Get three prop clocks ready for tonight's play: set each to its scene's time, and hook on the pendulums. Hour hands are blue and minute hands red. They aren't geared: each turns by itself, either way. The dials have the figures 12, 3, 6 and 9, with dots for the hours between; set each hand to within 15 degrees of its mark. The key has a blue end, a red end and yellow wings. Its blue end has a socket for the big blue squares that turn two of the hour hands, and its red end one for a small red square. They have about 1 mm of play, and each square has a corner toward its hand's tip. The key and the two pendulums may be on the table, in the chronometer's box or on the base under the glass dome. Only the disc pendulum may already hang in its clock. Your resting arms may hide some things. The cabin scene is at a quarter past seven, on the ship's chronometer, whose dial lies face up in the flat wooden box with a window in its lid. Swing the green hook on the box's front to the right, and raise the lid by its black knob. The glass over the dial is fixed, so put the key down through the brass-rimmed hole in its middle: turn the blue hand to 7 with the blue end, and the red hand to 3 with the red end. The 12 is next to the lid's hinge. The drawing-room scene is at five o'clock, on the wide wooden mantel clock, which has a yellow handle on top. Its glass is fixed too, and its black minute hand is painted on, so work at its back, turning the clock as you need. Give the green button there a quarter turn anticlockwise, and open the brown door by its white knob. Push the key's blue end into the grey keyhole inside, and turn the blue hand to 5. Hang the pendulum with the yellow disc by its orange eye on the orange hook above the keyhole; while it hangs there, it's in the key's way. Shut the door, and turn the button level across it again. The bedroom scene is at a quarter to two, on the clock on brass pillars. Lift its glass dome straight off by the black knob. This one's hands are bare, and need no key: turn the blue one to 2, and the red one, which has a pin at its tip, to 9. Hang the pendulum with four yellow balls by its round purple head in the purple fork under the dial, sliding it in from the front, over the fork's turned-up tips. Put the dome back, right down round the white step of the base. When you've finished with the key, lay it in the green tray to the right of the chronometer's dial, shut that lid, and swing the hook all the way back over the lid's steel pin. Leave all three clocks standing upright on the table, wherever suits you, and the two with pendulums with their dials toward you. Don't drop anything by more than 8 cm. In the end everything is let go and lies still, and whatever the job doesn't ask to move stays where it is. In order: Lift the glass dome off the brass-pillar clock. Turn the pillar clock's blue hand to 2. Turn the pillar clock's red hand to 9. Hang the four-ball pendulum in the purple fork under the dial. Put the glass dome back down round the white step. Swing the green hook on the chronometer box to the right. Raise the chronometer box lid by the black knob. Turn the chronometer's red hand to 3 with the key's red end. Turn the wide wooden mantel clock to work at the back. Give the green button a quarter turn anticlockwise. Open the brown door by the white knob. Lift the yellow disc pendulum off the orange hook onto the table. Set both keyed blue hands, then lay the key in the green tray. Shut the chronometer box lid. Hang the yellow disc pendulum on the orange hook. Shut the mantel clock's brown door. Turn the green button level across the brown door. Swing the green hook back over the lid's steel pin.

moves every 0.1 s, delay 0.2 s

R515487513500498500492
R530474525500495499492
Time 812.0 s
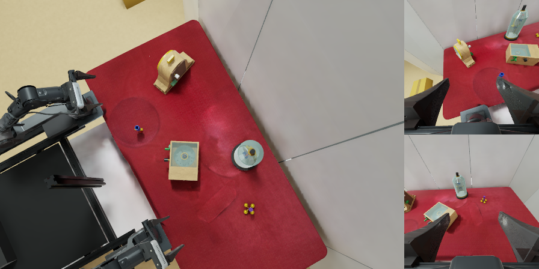C581 R477781210580544541546500411100 L404786337577557527524514404100

R537469532500494497489
R537470532502495496493
R534474529502496497500
R524482520501497498500
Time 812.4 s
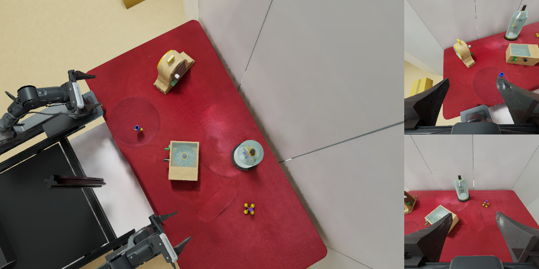C581 R486775219577545545550499414086 L404786337577557527524514404100

R524484520501497497493
R527486524501497497493
R533485528502497497500
R524488520502498498500
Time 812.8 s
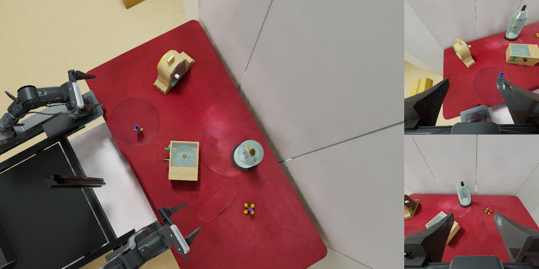C581 R493771225576545547553499415081 L404786337577557527524514404100

R525490521501498498493
R528492524501498498493
R534493530502497497500
R524493522502498497500
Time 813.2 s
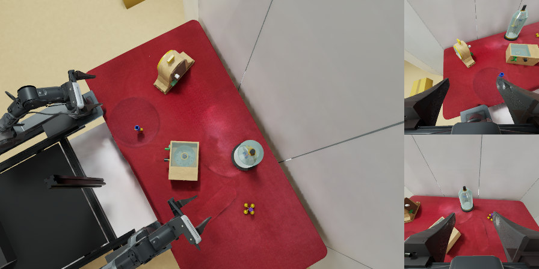C581 R502769233575545549556499417073 L404786337577557527524514404100

R524495522502498497493
R527497525502498498493
R533499530502498498500
R524497522502499498500
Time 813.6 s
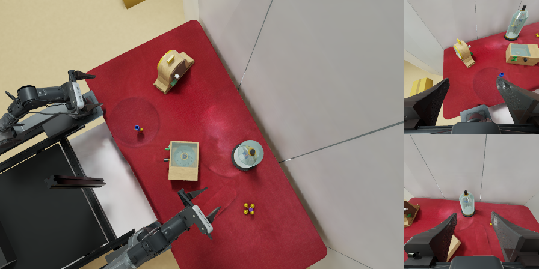C581 R511770241574543552558499418066 L404786337577557527524514404100

R523500522502498497493
R526505525502498498493
R531505530501498497500
R532509532502498497494
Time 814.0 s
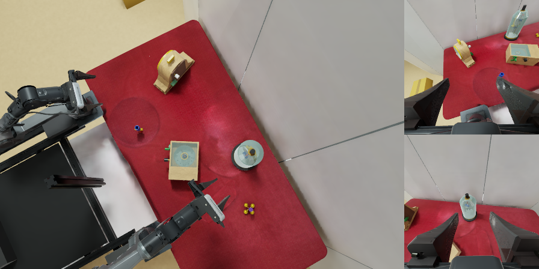C581 R518772248573544553559500419061 L404786337577557527524514404100

R531511531502498497494
R530512531502498497500
R529515530502498497493
R527518529502498497493
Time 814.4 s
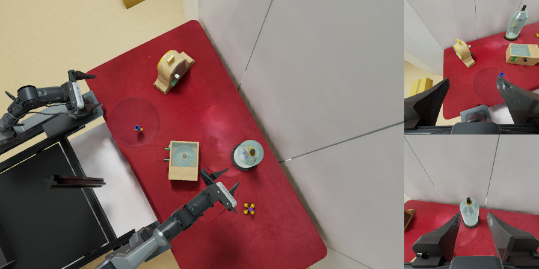C581 R527778258571544555561500421054 L404786337577557527524514404100

R524518526502499497500
R518511520502499497500
R515508516501499497494
R514506515502499497494
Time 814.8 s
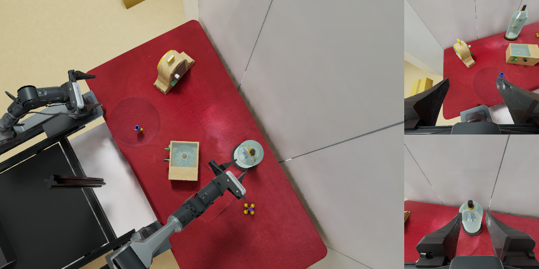C581 R535786266571543556563500422048 L404786337577557527524514404100

R513506514501499497500
R511505512
R510503510
R509502509
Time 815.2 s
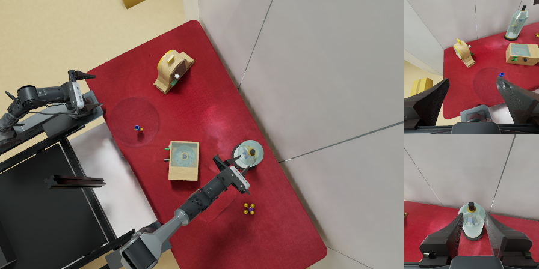C581 R539791271570542557563499423042 L404786337577557527524514404100

R508501508
R507501508
R507501508
R507500507
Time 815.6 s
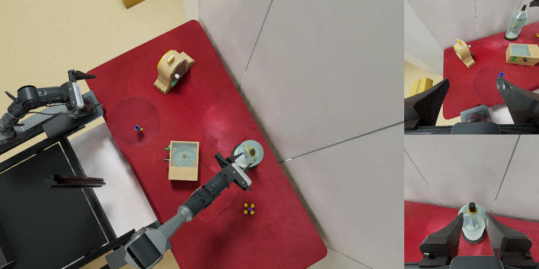C581 R540793273570542557564499423042 L404786337577557527524514404100

R506498505
R505497503
R504496502
R503496502
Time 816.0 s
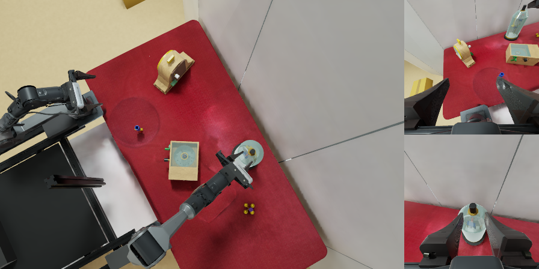C581 R541794274570542557564499423042 L404786337577557527524514404100

R503496502
R503496502
R503496502
R502498501
hold
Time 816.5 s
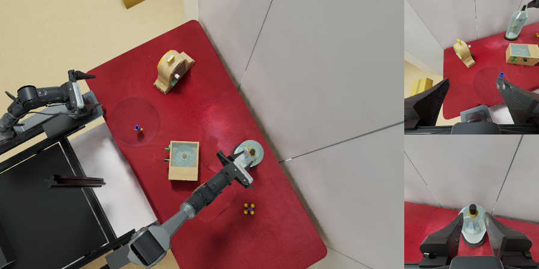C581 R542793275571541558564499423042 L404786337577557527524514404100

hold
hold
R504503505501499500500
R508506508
R509507509
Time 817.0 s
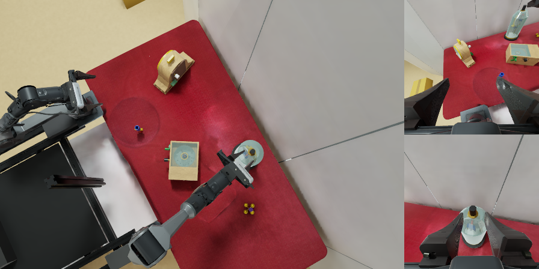C581 R543793275571540558564499423042 L404786337577557527524514404100

R508506508
R508504506
R505502504
R505502504
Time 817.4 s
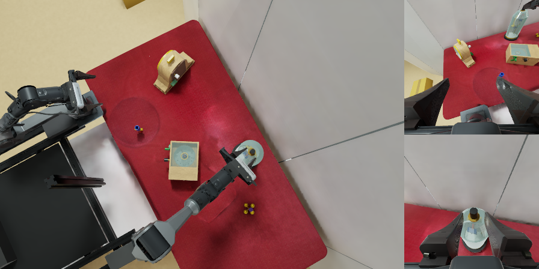C581 R545796278571540558564500423042 L404786337577557527524514404100

R505502504
R504502503
R505502503
R505503504
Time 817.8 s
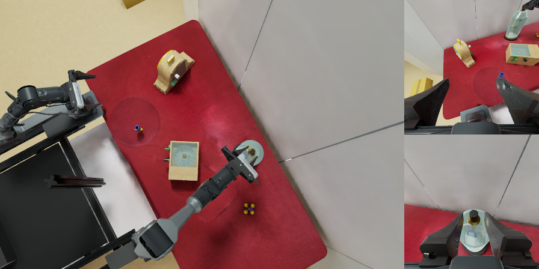C581 R547797280571540558564500423042 L403786337577557527524514404100

R505502503
R503501502
hold
hold
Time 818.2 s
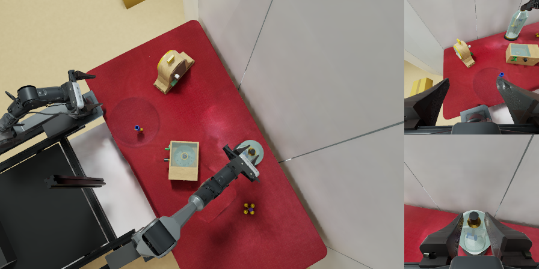C581 R548798281571540558564500423042 L403786337577557527524514404100

hold
hold
R500499500500500500460
R500499499500500500460
R500500499500500500473
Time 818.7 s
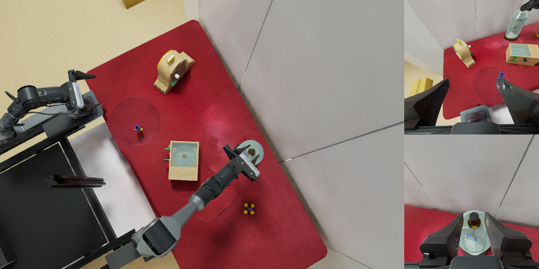C581 R548798281571540559564500423027 L403786337577557527524514404100

R500500499500500500482
R500500500500500500482
R500500500500500500482
hold
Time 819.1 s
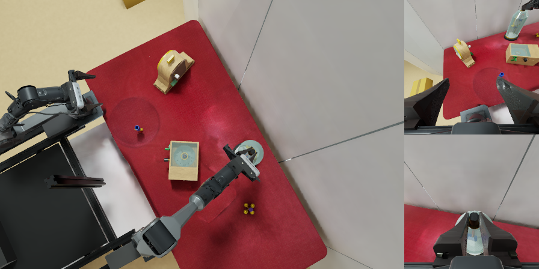C581 R548798281570540559564499423019 L403786337577557527524514404100

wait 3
R500496500
R501492501501500499490
R502489501
R503486502502500498490
R503483502
R502480501502500498490
R502478501502500497490
R502476501503500497490
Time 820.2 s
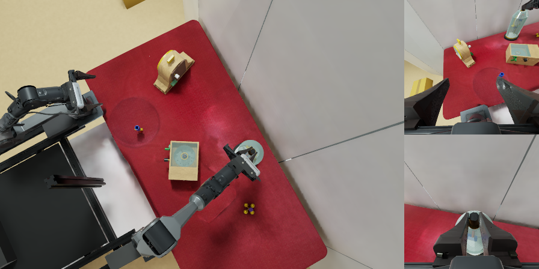C581 R548797281570541559564499423019 L403786337577557527524514404100

R501467500503500497490
R501460500503500497490
R501453500503501496490
R502448500504501495490
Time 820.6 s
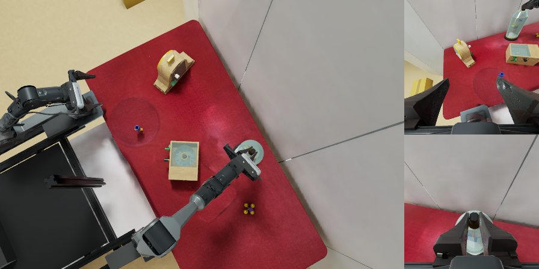C581 R548797281569543558565499424019 L403786337577557527524514404100

R502445501505500494490
R502441503506500493490
R502439503507500492490
R502438503507499492490
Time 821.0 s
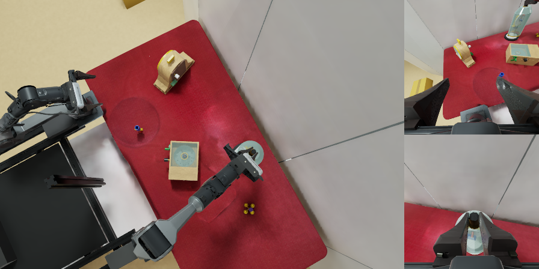C581 R548790280568547557564500423019 L403786337577557527524514404100

R501439502506499492490
R501440502506499492490
R500440502506500492490
R500440501506500493490
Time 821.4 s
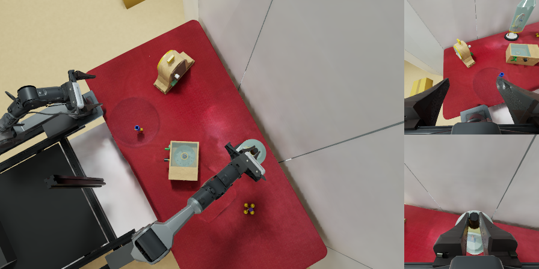C581 R549782280568546557565499424019 L403786337577557527524514404100

R499439501507500493490
R499439501506499492490
R498439501506499492490
R498439501506499492490
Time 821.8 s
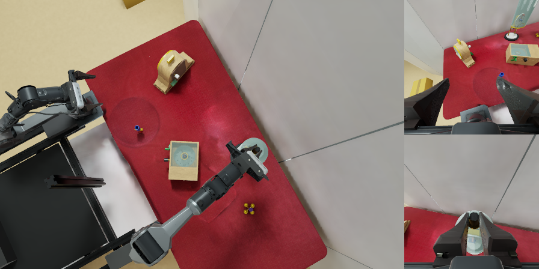C581 R549773280568546557564499423019 L403786337577557527524514404100

R498437501506500493490
R498435502506499493490
R498431501506499493490
R497430501506499493490
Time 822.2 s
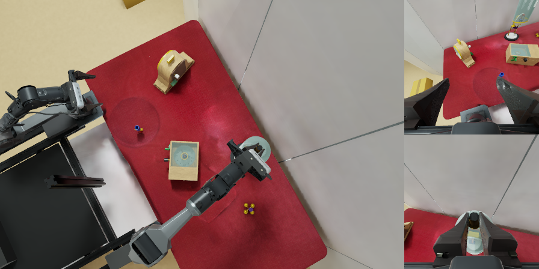C581 R549765281568547557565499424019 L403786337577557527524514404100

R489444514506496494490
R480460527506493494490
R479472530505492495490
R477477533505492496490
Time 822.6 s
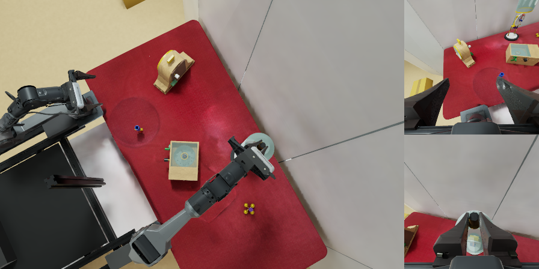C581 R548752282568544559566499425019 L403786337577557527524514404100

R477474533505492495490
R480471529506493494490
R478469530507492494490
R477469532507491494490
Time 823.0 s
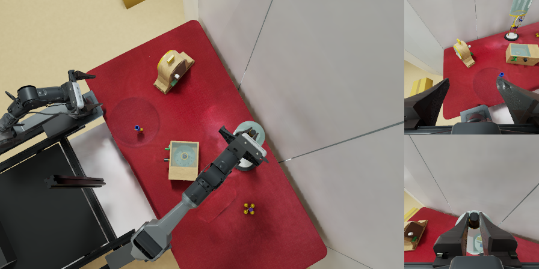C581 R540754295560547565573500432019 L403786337577557527524514404100

R480469528507492494490
R486483525507494494490
R492497521507496495490
R497505519507497495490
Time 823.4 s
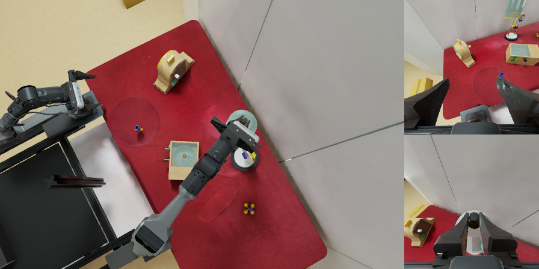C581 R535754303556546569578499438019 L403786337577557527524514404100

R498511518506497495490
R497513517506498495490
R496512516507498494490
R495511515508498495490
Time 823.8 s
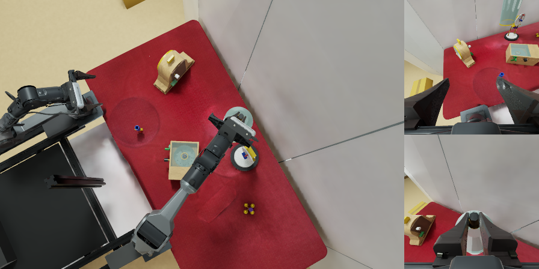C581 R533765308553548570580499440019 L403786337577557528524514404100

R495511513508498494490
R495511512508498494490
R496497510508498494490
R495497509508498495490
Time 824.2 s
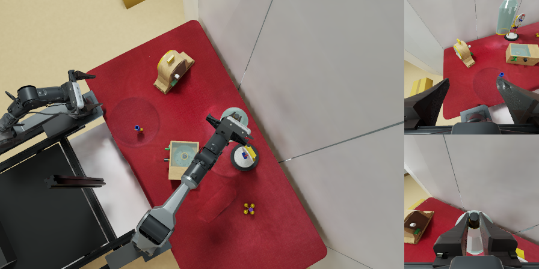C581 R531780311551549571581499442019 L403786337577557528524514404100

R494500508508498495490
R493505508508498494490
R495498507508499495490
R498497507507499495490
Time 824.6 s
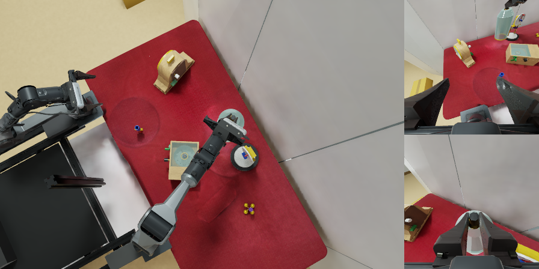C581 R529792312550549572582499443019 L403786337577557528524514404100

R501493507508500495490
R502491507508500494490
R502485507508500494490
R502484506508500494490
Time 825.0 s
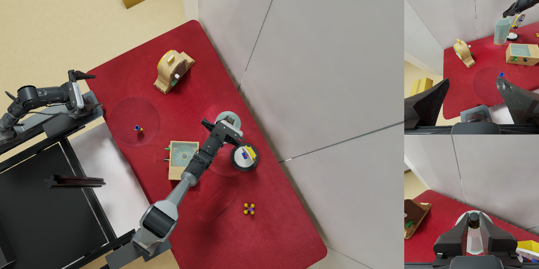C581 R527800312549549572583500443019 L403786337577557528524514404100

R503486505507500495490
R503488505506500495490
R503491504506500496490
R502492504505500497490
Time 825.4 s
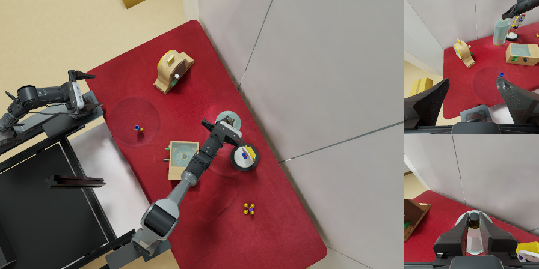C581 R528801312550546573583499444019 L403786337577557528524514404100

R502495503504500497490
R502497502503500498490
R502500502503500498490
R502499502503500498490
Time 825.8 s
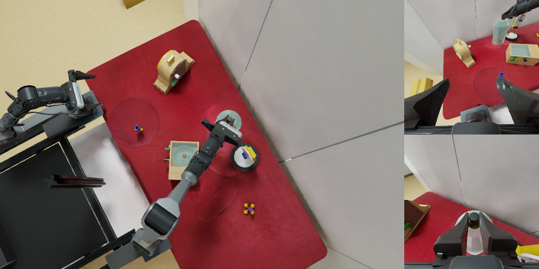C581 R528801313551544574583499444019 L403786337577557528524514404100

R501499501
hold
hold
hold
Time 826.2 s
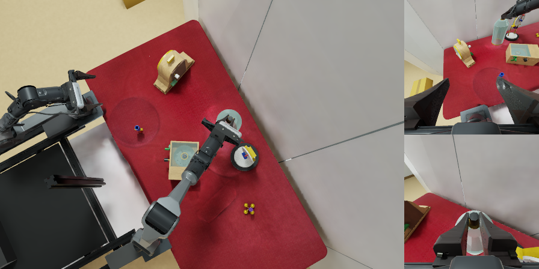C581 R528801314551542575583499444019 L403786337577557528524514404100

hold
hold
hold
hold
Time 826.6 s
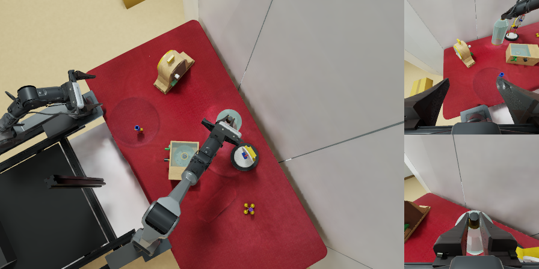C581 R528801314551541575583499444019 L403786337577557528524514404100

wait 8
R500498500500500500524
R500498500500500500524
R500499500500500500518
hold
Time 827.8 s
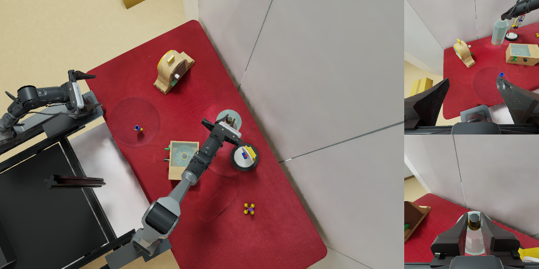C581 R528800314552540576583499444040 L403786337577557528524514404100

R492491489
R484481479
R483484471498500497500
R487495469496500494500
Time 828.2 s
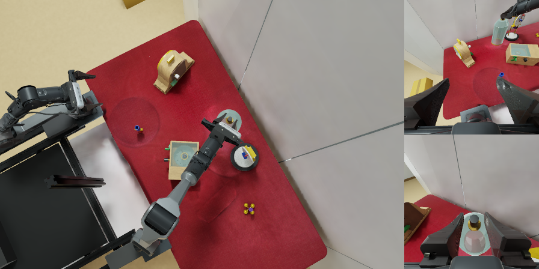C581 R527798313552539576583499444041 L403786337577557528524514404100

R495516469493500488500
R501528470490500484500
R506529468489501480494
R507527466488502479494
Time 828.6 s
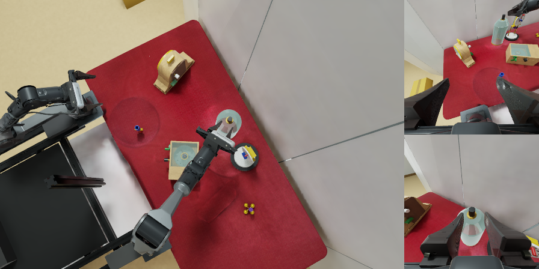C581 R523796304554537576583489445041 L403786337577557528524514404100

R507524464487503479495
R506523463486504480500
R505522461485505480500
R504521460485505481500
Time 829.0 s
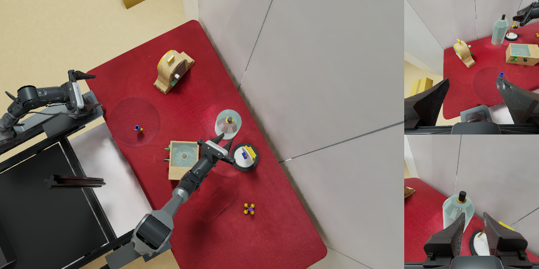C581 R526802292564529571576460448035 L403786337577557528524514404100

R505520461484506481500
R507520464484506482500
R505516475488504488500
R510516482489505490494
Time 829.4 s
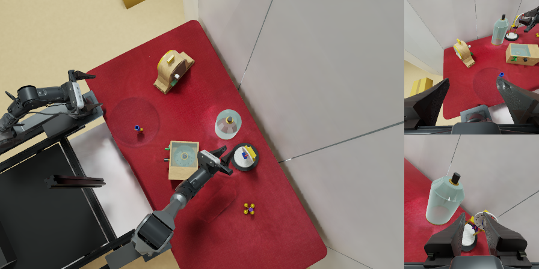C581 R527805282572524565563440451034 L403786337577557528524514404100

R513516487490505491494
R515517488489505490500
R512513490492504494500
R510511491493504495500
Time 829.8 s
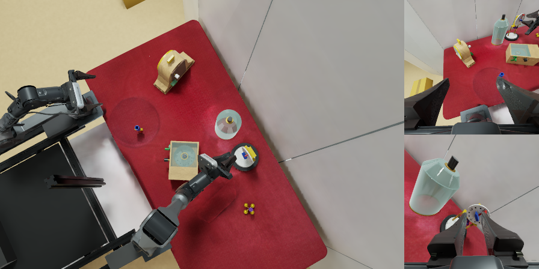C581 R531809277578519559550425457029 L403786337577557528524514404100

R509510492494504495500
R509511492494504495500
R509511492494504495500
R509510492494504496500
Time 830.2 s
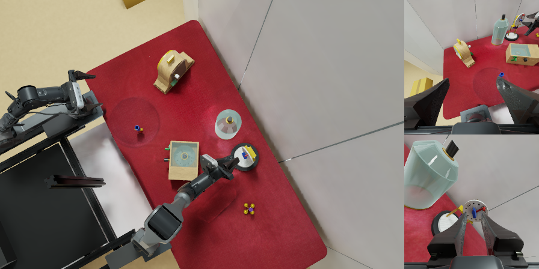C581 R533810276581517557545420460029 L403786337577557528524514404100

R508510492494504496500
R506509493495503497500
R504508494496503499500
R503507495498502500500
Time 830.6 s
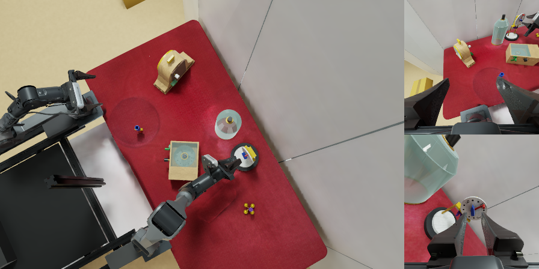C581 R535812274583514554538415464029 L403786337577557528524514404100

R502507496
R502507497
R501507497
R501505497
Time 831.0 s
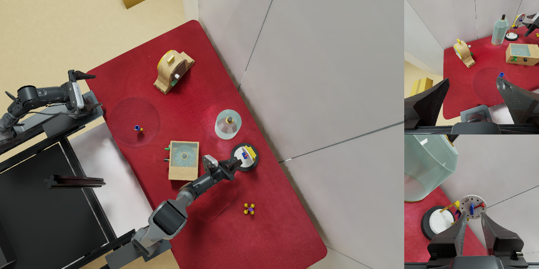C581 R536812274584514553537414464029 L403786337577557528524514404100

R501504498
R500503499
R500502499
hold
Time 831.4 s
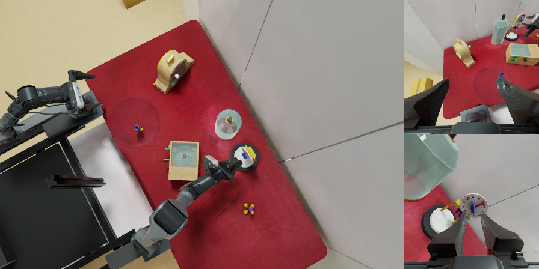C581 R536813273584514552537414464029 L403786337577557528524514404100

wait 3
R504501503
R508502506
R510503507499500501500
R507503506
R506503505
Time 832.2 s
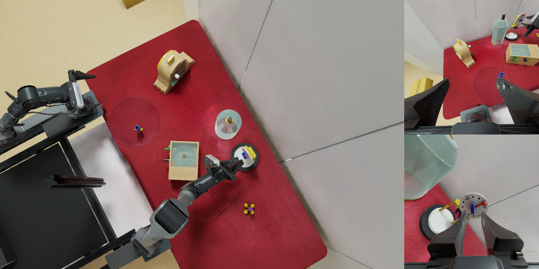C581 R538813274585514551537414464029 L403786337577557528524514404100

R507503505
R506502504
R506502505
R506502506
